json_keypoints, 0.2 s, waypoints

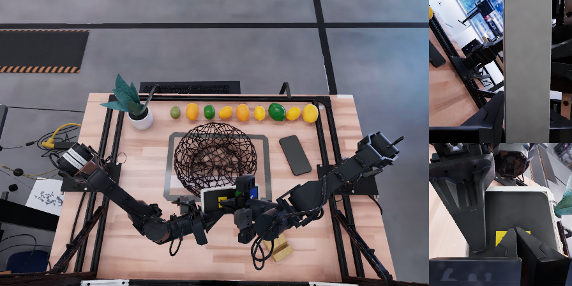R -156 -10 281, 26 83 -49, 84 5 54, 0. L -175 -2 248, 35 -94 1, -52 -19 83, 13. Camera -308 14 1038, 41 1 -91, 1 -100 0
{"right": {"points": [-187.2, -109.9, 340.4, -164.0, -10.9, 275.8, -147.3, -9.8, 286.6]}, "left": {"points": [-216.6, 110.3, 247.4, -183.5, -5.3, 262.1, -166.2, 0.9, 234.8]}}

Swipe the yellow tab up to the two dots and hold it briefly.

{"right": {"points": [-185.9, -121.7, 337.9, -161.9, -23.2, 272.9, -145.1, -22.2, 283.8]}, "left": {"points": [-216.8, 110.8, 249.7, -181.1, -3.8, 259.1, -170.5, -0.1, 242.5]}}
